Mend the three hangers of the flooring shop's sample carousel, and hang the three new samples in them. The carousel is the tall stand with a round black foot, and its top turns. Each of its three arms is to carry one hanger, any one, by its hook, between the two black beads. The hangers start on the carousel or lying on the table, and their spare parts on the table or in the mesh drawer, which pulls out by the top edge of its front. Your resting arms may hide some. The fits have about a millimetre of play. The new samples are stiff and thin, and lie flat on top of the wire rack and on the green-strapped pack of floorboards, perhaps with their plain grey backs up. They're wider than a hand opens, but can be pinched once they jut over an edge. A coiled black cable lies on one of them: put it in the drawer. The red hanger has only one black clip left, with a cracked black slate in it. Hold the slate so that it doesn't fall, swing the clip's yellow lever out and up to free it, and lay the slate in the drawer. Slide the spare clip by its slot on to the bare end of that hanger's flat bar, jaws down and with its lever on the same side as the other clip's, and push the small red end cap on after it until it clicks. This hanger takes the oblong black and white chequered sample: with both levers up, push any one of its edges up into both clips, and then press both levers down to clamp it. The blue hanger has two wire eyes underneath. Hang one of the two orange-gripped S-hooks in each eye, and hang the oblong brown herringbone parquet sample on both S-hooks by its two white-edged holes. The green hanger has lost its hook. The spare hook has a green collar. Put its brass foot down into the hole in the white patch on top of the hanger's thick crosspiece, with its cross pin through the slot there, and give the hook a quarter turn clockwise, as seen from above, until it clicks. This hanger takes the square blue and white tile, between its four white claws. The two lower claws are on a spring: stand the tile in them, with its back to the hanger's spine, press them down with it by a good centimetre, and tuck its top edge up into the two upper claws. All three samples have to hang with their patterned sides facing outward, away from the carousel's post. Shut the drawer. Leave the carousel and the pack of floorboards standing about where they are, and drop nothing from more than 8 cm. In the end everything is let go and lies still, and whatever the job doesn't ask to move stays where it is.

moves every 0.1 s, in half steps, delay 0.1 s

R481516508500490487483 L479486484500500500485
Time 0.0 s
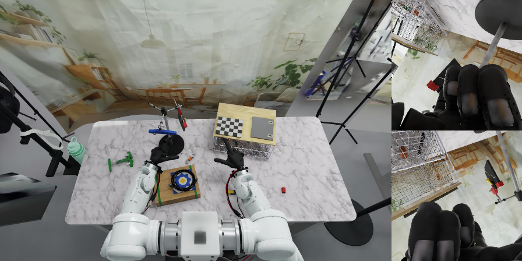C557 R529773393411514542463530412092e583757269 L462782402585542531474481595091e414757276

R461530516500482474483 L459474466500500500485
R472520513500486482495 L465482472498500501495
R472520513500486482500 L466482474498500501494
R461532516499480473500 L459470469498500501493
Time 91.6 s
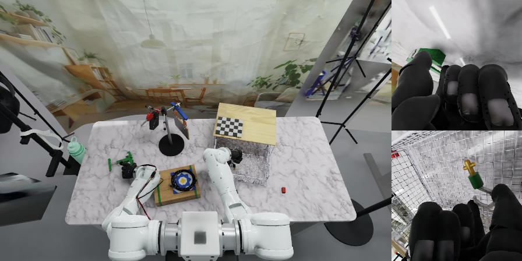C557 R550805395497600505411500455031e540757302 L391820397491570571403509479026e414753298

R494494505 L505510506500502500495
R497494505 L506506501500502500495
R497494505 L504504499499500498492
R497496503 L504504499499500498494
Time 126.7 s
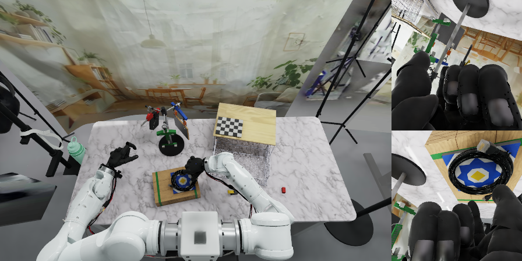C557 R485786364470588462585507448034e581753303 L417757385585542530474484595030e380720263

R497510484507490492500
R497508487505492493500
R498510488505494491500e513486516
R497510487505492491500e515484519
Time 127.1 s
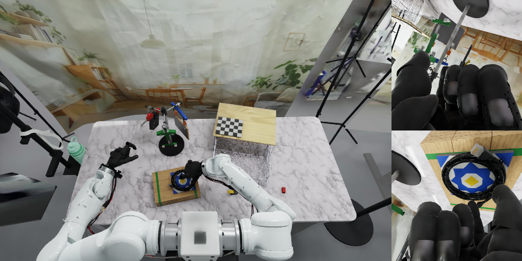C557 R484788361477591465588504453034e583752305 L417757385585542530474484595030e380720263

R501512489508492491500
R498510488507492492500
R497510487507492492500
R498506491503494495500e509488514
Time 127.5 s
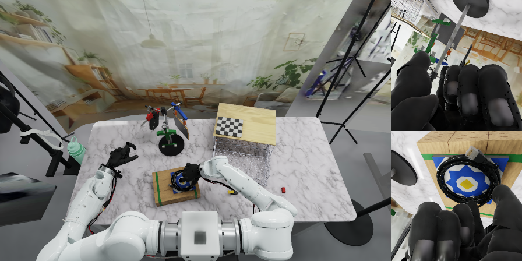C557 R485790359485594469591500458034e584750307 L417757385585542530474484595030e380720263

R495500494e509488514
R501500502
hold
hold
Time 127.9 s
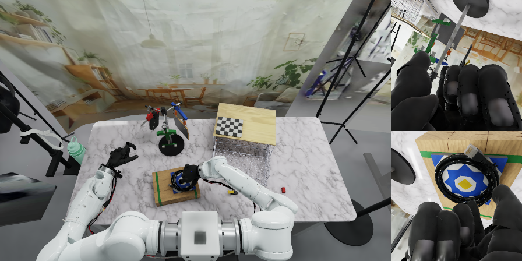C557 R484790358486594468591500459034e585749308 L417757385585542530474484595030e380720263

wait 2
R514518501500508500506
R525530503500514500506
R524528498500510500500
R513522497500506500500
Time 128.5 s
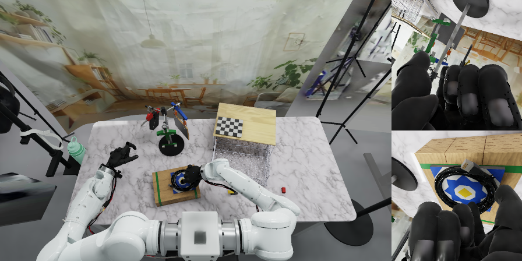C557 R488794359484594469589500454039e587749306 L417757385585542530474484595030e380720263

R510522497500506500500
R509524495
R505516496
R502514496500502500496
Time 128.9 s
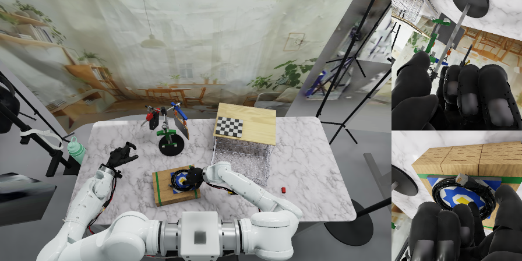C557 R489798358483594470587500451039e588749303 L417757385585542530474484595030e380720263

R499514496
R498516491
R498514494
R497510497499500498485
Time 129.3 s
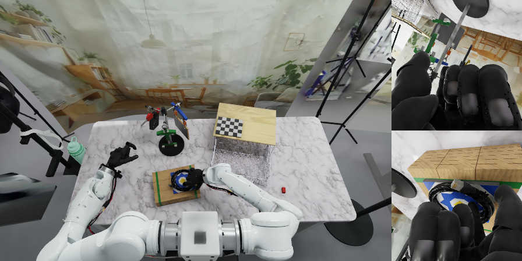C557 R489801358483594470587500451038e588750302 L417757385585542530474484595030e380720263

R496506498500500500485
R496504498500500500482
R499504498500500500488
R499504498500500500489
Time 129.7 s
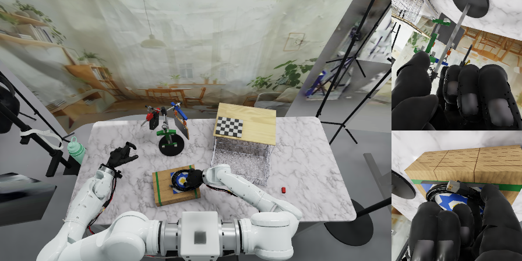C557 R489801357483594470587500451012e588750302 L417757385585542530474484595030e380720263

R499502498500500500491
R499502498500500500492
R499502498500500500492
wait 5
R499482498
R499462498
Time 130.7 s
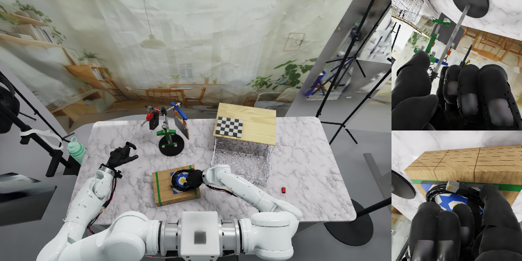C557 R489801357484594470587499450011e588750302 L417757385585542530474484595030e380720263

R498446501
R499444506
R499464506
R501484504
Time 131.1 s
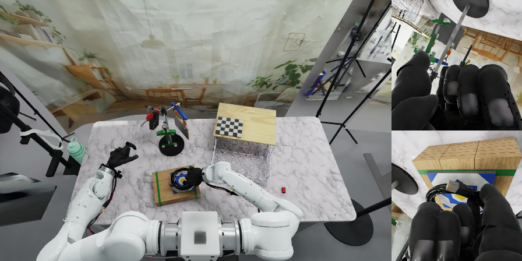C557 R489792357483594470587500451011e589749303 L417757385585542530474484595030e380720263

R503496503
R501496502
R500496503
R500496503
R501496502
hold
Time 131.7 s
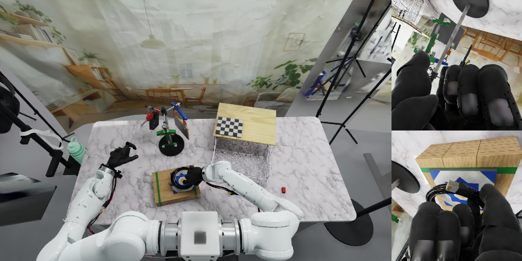C557 R489792357483594470587500451011e589749303 L417757385585542530474484595030e380720263

hold
hold
hold
R521478506503504500492 L524510491490502503515
R540456511507508499492 L548520479481506508515
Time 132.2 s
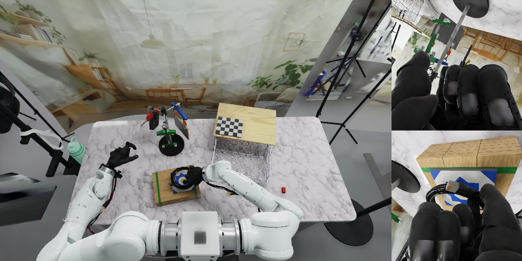C557 R490790357483594471587500450011e590748303 L418758385585544529474486596037e379719263

R551448515510510497492 L560524472476510509507
R529468507506504498492 L537514483487506506500
R533474509504506502492 L537514483487506506500
R547468513504508502492 L546522478481506508500
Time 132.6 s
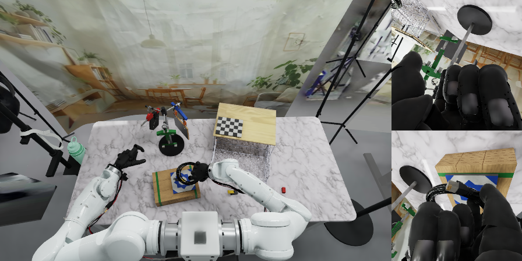C557 R498783360482595476584502446011e597744301 L427762381584551520479497598044e378715263

R562462519506510501492 L558522473478508508500
R536476512504506502492 L537514483487506506500
R540486514503508503492 L524510488493506503516
R555486517501510504492 L518510490493504503516
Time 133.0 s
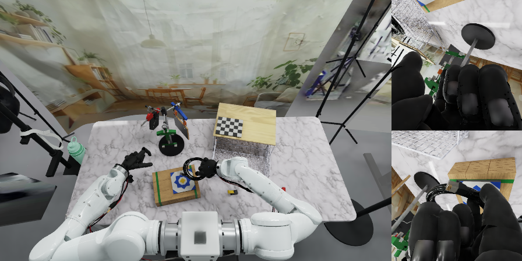C557 R507777363479596480581505441011e604740298 L435765377582556511482507598052e377713265

R571484527500512503492 L522508490491504502508
R544490516501508502492 L513506494494502502500
R544496516501508502492 L528512487488504504500
R556498519497510503492 L546522478481506508500
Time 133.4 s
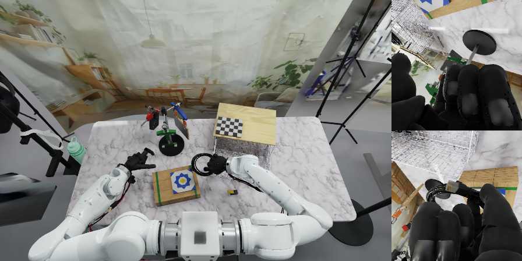C557 R517774366475595482577508437011e610734294 L438767376581558506483513598059e376712267

R572500529497514503492 L561522474476510509500
R545502517498510501492 L539512484487506506500
R545508515497510500492 L521502494495504504516e502510506
R556508521496512501492 L515508493494504502516e504516502
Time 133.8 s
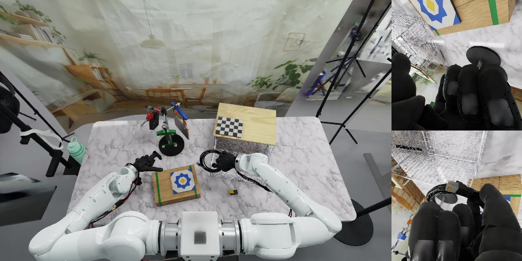C557 R528774370472594482572508431011e614730291 L446770372578562496487523596067e376711271

R572510529494516499492 L521506491493504501507
R545508517496510498492 L513504497
R545512517496510495492 L530510489488504504500
R556516521495514497492 L546522478481506508500
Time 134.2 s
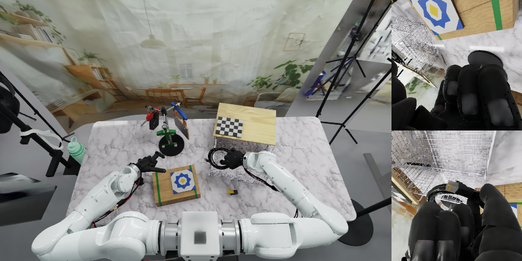C557 R538776375472594481566505425011e616726289 L450773370576564490488529595074e377715272

R571518527493520495492 L561518476479508506500
R544512516496512498492 L540508488487504503500
R525532515499506498492 L523500497496504501516
R520556522497504500492 L516504495494504502516
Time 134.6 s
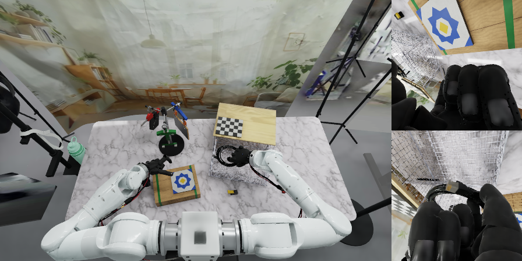C557 R548779379472594482559502420011e617726289 L458775367574565481490538592082e379721276

R522566524494506499492 L521508491491502502507
R514566520 L539516484485504507500
R504568515 L557524475478508508500
R499566508 L564518477479510506500
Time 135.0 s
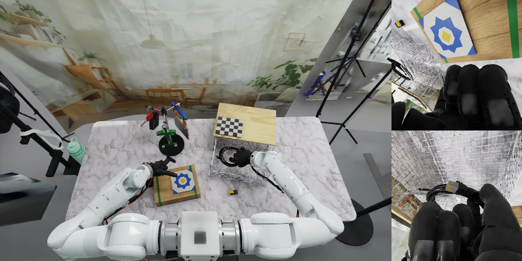C557 R552792383472594481557500418011e613731290 L465779363570566471491548587089e382727280

R500560503 L560518479479508506500
R499556498 L560520479478508508500
R497552497 L558520479479508506500
R497534497 L538510490488504504500
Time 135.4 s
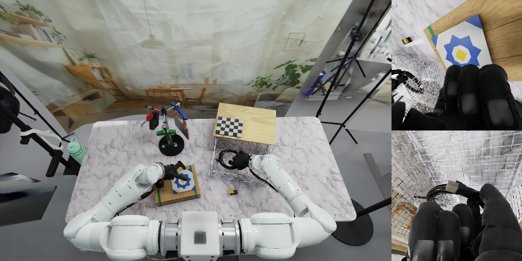C557 R552803384472594481557500418011e610735292 L476784358564564458492560579089e388735288

R499528498 L529510492490504503500
R500528500 L528512490488504504500
R497528497 L528512487490504503500
R499522498 L524510491493504503500
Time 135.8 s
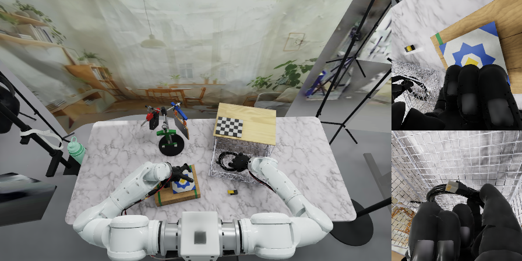C557 R552808384472594480557500418011e608737292 L482786356562562452493566575089e393738294

R497518500 L518510493493502503500
R497516500 L515506493494502502500
R497514500 L512506493494502502500
R499514498 L513506494494502502500
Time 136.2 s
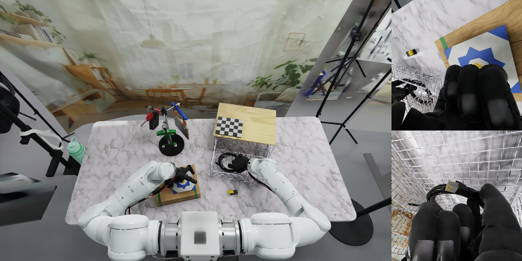C557 R552811384472594480557500418011e607738292 L485787355560561448492569572089e395740297

R499514498 L513506494
R499512498 L511506494496502501500
R497508500 L505506496
R497504500
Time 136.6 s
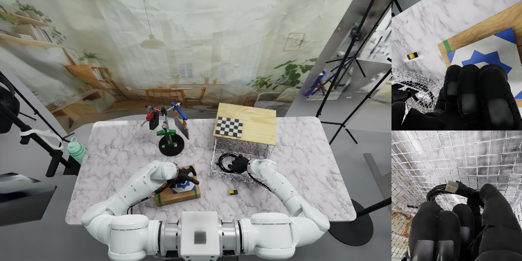C557 R552813384472594480557500418011e606739293 L487788354559560446493571570089e397741299

hold
hold
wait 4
R500500500500500500528 L500518500
R500500500500500500528 L499536498
